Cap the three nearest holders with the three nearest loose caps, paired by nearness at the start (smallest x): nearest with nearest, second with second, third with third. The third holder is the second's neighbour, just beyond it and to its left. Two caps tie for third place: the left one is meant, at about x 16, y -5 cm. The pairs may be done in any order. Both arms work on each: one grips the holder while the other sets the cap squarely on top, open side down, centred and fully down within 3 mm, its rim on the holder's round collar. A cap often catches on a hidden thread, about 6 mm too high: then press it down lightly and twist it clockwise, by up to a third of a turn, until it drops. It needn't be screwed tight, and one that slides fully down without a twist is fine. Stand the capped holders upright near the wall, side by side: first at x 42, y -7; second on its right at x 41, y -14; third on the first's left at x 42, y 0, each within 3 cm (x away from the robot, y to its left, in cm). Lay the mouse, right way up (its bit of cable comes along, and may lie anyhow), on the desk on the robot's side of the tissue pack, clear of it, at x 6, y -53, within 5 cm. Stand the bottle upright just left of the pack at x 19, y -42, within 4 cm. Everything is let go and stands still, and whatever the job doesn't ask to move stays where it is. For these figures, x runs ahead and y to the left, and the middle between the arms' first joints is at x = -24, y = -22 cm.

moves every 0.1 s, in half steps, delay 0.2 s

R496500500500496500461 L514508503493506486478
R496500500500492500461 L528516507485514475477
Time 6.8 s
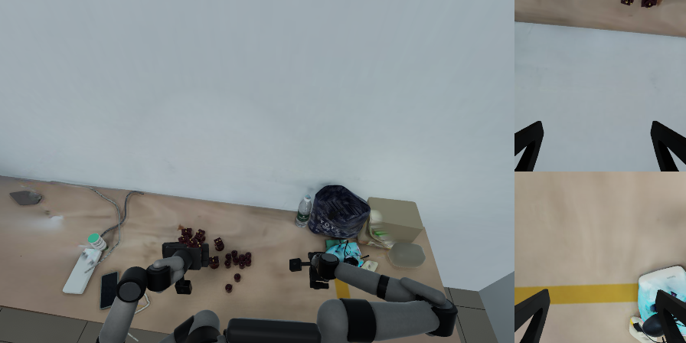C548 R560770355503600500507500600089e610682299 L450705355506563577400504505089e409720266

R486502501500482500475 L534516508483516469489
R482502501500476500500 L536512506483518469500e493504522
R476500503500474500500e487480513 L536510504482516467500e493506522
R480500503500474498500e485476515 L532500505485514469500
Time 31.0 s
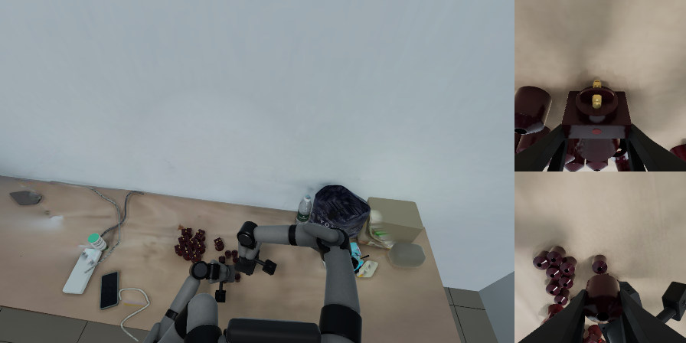C548 R493769361501600501464501407028e556677340 L468804370501594533400499504047e425751284

L494430510
L494430508
L496456504
L496484502
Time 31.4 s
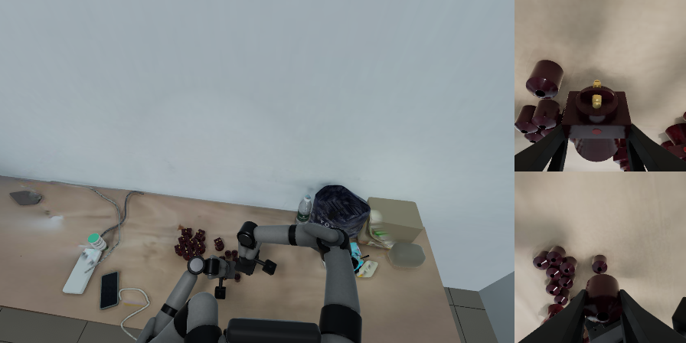C548 R493769361501600501464501407028e556677340 L468794371502595532400500504047e422747287

hold
hold
hold
hold
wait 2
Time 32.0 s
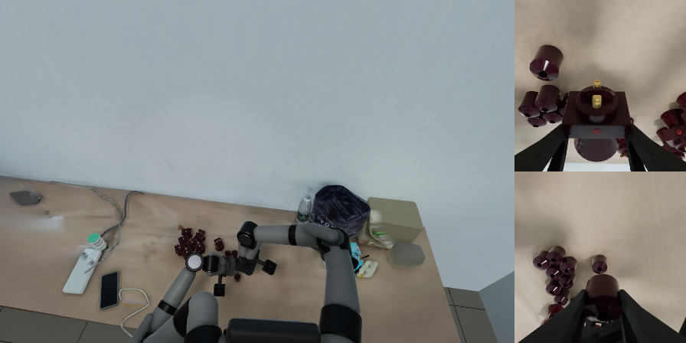C548 R493769361501600501464501407028e556677340 L468790371501594533400499504047e419745289

hold
hold
L502498500496496494490
L504498498492492490490
L502500496483484485490
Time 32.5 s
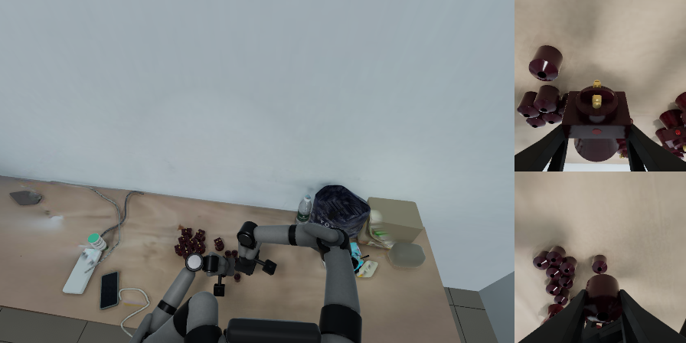C548 R493769361501600501464501407028e556677340 L468789371501595532400500504047e419744289

L502500496479480481490
L502498500477480479490
L504498498477480479490e477466519
L504500498477480479490e475462517
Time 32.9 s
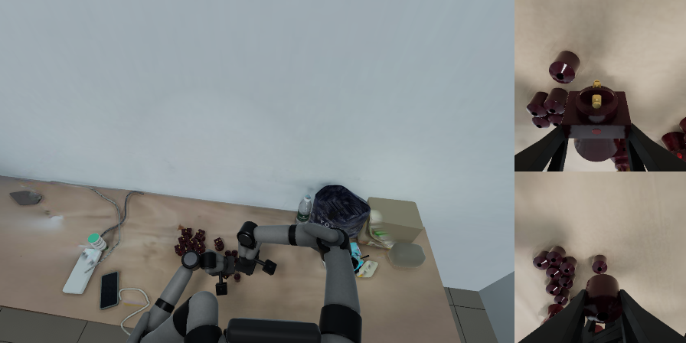C548 R493769361501600501464501407028e556677340 L469789370509597523401511494047e418743289

L506498496477482479490
L506500496477480479490
L508498494477480477490
L508500494475480477490e486476509
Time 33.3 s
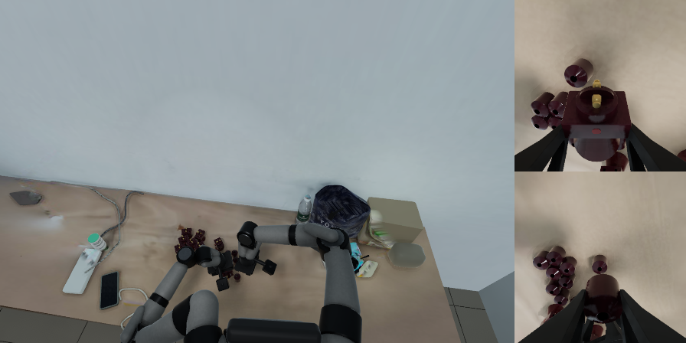C548 R493769361501600501464501407028e556677340 L470789369524597507407525474047e414737293

L506500496475480479490e484474511
L504496498477480479490
L506496498479478477490
L510498496477478475490
